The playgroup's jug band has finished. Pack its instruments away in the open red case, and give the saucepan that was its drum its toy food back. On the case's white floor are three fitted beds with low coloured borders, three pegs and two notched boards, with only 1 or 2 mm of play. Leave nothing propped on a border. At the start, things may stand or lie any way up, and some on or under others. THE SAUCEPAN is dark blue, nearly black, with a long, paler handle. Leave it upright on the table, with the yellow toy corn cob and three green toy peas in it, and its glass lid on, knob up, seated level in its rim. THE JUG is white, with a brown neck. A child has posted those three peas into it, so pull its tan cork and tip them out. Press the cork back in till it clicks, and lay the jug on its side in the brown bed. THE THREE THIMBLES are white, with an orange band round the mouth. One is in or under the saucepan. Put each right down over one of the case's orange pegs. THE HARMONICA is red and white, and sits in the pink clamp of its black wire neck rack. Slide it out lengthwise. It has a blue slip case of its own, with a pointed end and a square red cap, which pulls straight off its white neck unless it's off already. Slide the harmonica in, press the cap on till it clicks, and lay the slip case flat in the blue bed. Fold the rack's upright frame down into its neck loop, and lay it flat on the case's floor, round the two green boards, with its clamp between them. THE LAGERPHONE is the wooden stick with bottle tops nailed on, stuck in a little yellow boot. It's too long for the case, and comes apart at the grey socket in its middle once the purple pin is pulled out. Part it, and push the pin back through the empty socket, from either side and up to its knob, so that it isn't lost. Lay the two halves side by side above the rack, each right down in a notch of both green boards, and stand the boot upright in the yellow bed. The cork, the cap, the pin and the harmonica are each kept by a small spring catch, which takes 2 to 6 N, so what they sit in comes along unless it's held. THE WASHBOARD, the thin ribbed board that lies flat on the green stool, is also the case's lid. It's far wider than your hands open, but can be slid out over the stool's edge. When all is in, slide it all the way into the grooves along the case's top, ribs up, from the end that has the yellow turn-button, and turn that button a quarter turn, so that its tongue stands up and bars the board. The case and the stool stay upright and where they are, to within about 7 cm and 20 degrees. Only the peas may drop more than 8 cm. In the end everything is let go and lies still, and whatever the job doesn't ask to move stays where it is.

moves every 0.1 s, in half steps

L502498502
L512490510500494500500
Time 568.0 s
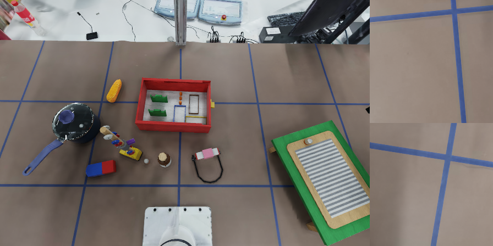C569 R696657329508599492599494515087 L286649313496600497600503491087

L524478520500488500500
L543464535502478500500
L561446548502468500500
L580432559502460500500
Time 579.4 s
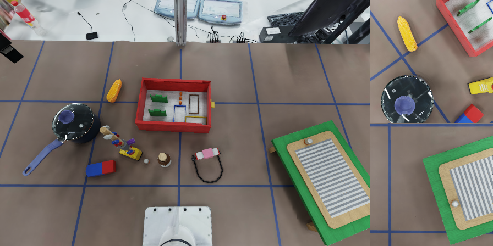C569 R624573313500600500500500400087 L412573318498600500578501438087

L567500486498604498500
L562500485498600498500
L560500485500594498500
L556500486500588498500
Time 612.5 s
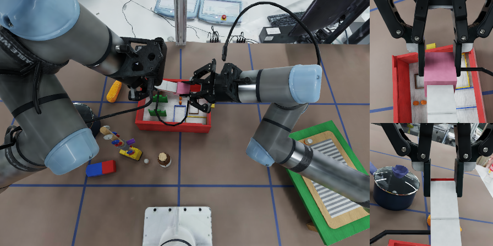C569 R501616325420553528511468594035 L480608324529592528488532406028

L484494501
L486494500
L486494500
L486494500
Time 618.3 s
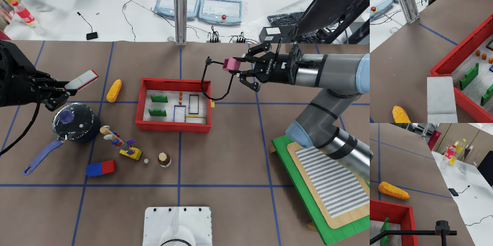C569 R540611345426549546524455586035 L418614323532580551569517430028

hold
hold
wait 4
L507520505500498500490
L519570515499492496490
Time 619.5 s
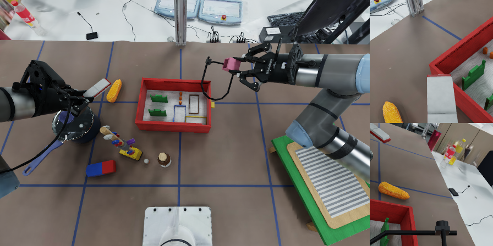C569 R540611345426549546524455586035 L422634326532578554575514436028

L549766467498472478490
L538718465498478480490
L535728443498476478490
L524708431498478478490
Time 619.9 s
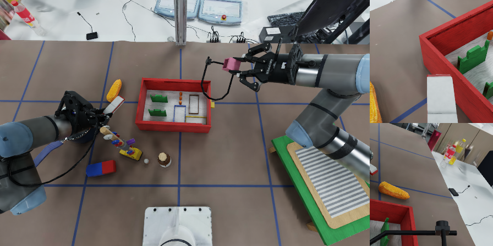C569 R540611345426549546524455586035 L427658323533576556582508443028

L519676434498482480490
L511626447500486486490
L506578464498492490490
L502542479499496496490
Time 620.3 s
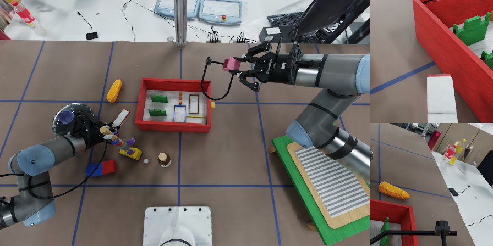C569 R540611345426549546524455586035 L429678316534574559586501449028

L502522487
L501512494
L501508496
L502504498
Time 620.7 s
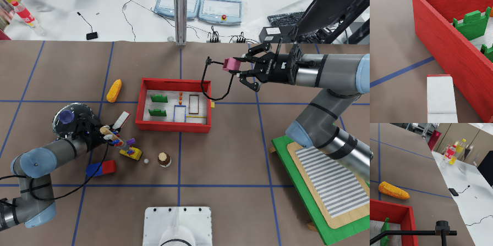C569 R540611345426549546524455586035 L429680315534573559586500449028

hold
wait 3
L500510500502500498490
L498522500
L498532498504500497490
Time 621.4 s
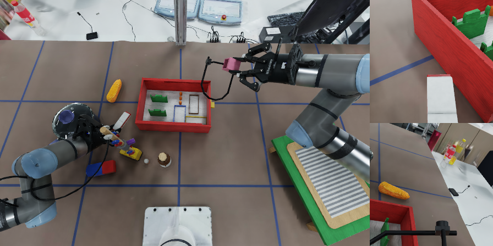C569 R540611345426549546524455586035 L429681315534573559586500449028

L498536498506500497490
L498534498
L500532498
L500530500
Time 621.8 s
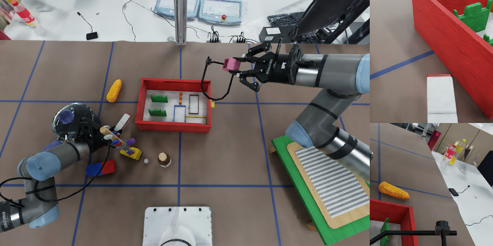C569 R540611345426549546524455586035 L429685315535572560586500449028

L500528500502500498490
L500526500
L498524500
L498522500502498498490
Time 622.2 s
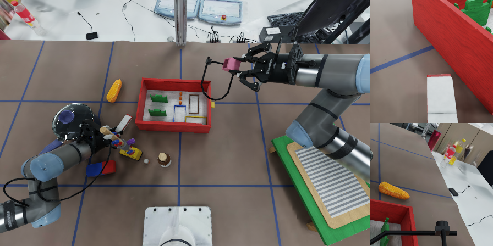C569 R540611345426549546524455586035 L429689314536571560586500449028

L500520500
L500514500
L500514500
L500512500
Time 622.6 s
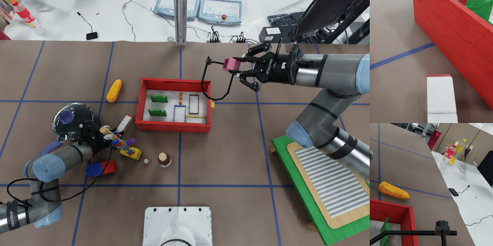C569 R540611345426549546524455586035 L429691315536571561587500450028

L500512500
L500512500
L500512500
L500510500
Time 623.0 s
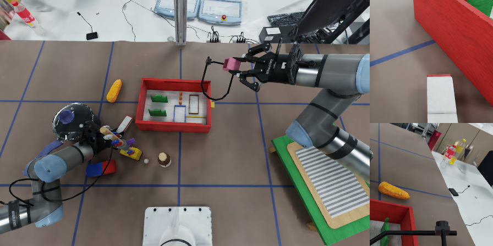C569 R540611345426549546524455586035 L429692314536571561587500450028

L500510500
L500508500
L500508500
L500508500
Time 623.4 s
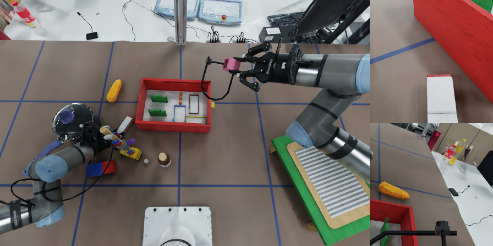C569 R540611345426549546524455586035 L429693314536571561587500450028

L500508500
L500508500
L500508500
L500508500
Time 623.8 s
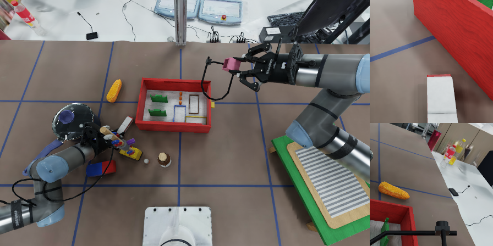C569 R540611345426549546524455586035 L429694314536571561587500450028

L500508500
L500506500
L500504500
L500504500
